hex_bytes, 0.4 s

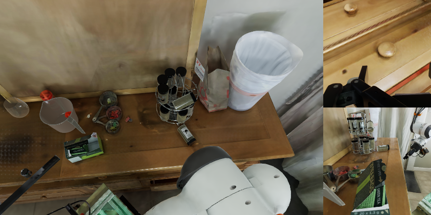R 238 1009 167, -45 66 60, -86 -50 -9, 87. Camera 896, 0 87 49, 100 0 0

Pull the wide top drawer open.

81F7E89F67F081280937A
